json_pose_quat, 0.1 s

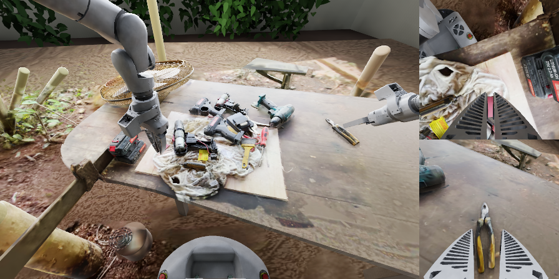R 632 -622 74, 58 2 -82, 21 -97 12, 57. L 483 215 65, 1 1 -100, 55 84 1, 11. Base. Head 0 45. Camera 47 24 559, 71 0 -71, 0 -100 0
{"right": {"position": [0.632, -0.622, 0.074], "rotation": [0.027, 0.945, 0.119, 0.302], "gripper": 0.057}, "left": {"position": [0.483, 0.215, 0.065], "rotation": [0.003, 0.286, 0.958, 0.006], "gripper": 0.011}, "base": [0.000, 0.000, 0.000], "head": [0.000, 0.790]}

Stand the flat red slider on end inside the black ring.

{"right": {"rotation": [0.028, 0.945, 0.119, 0.303], "gripper": 0.059}, "left": {"position": [0.482, 0.214, 0.076], "gripper": 0.008}, "head": [0.000, 0.788]}
